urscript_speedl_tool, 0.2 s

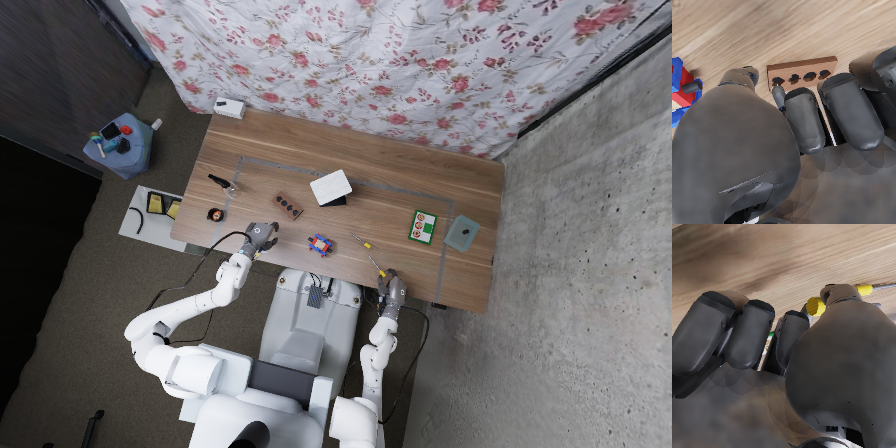R 200 1239 32, -34 81 47, -86 -7 -51, 13, tips -24 -158 231, -23 -179 231, 0 -139 141, 17 -145 132, 34 -150 121. L -248 1172 191, 12 99 5, -4 -5 100, 22, tips -39 152 233, -40 184 232, -8 139 139, 10 147 132, 30 150 125. Camera 1305, 0 98 20, 100 0 0

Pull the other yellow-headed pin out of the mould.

speedl(in_tool([0.035, -0.060, -0.024, 0.31, -0.07, -0.07]), a=5) # right
rq_move(255) # right
set_thumb([0.000, 0.000, 0.000]) # right
set_index([0.000, 0.000, 0.000]) # right
set_middle([0.000, 0.000, 0.000]) # right
set_ring([0.000, 0.000, 0.000]) # right
set_little([0.000, 0.000, 0.000]) # right
speedl(in_tool([-0.138, -0.050, 0.005, 0.02, 0.08, 0.31]), a=5) # left
rq_move(198) # left
set_thumb([0.000, 0.000, 0.000]) # left
set_index([0.000, 0.000, 0.000]) # left
set_middle([0.000, 0.000, 0.000]) # left
set_ring([0.000, 0.000, 0.000]) # left
set_little([0.000, 0.000, 0.000]) # left
